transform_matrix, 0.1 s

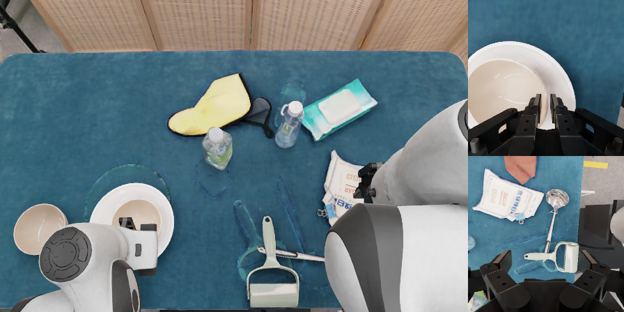R 326 -246 306, -4 -1 -100, -100 0 4, 85. L 318 188 75, 13 0 -99, -99 -1 -13, 13. Camera 226 -34 874, 36 0 -93, -2 -100 0
right matrix: 0.001 -0.999 -0.037 0.326 -1.000 -0.001 -0.011 -0.246 0.011 0.037 -0.999 0.306; gripper: 0.085
left matrix: 0.013 -0.991 0.133 0.318 -1.000 -0.013 0.002 0.188 -0.001 -0.134 -0.991 0.075; gripper: 0.013

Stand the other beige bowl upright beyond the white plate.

left matrix: 0.015 -0.991 0.134 0.318 -1.000 -0.015 0.003 0.188 -0.001 -0.134 -0.991 0.075; gripper: 0.000
